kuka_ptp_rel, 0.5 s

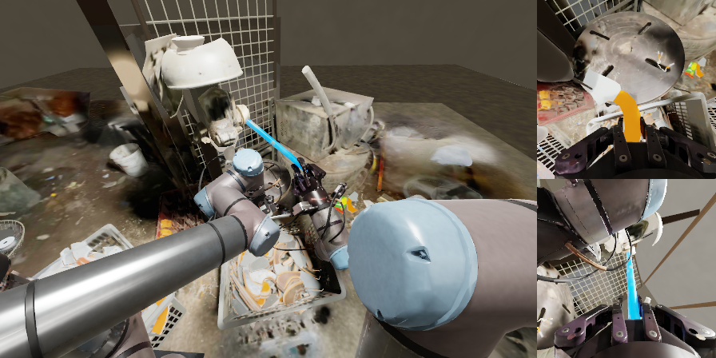R joints 93 -67 131 -264 -71 -239, 532 -62 649, 88 36 31, -11 -48 87, 31. L joints 47 -88 114 -126 -79 137, 498 89 449, 25 2 -97, 2 -100 -2, 35. Camera 76 5 1016, 72 5 -69, 5 -100 -3

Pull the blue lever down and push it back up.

R: PTP_REL {A1 2.54, A2 8.74, A3 -6.10, A4 -8.38, A5 -3.66, A6 1.68}
R: GRIP(31.2)
L: GRIP(0.3)
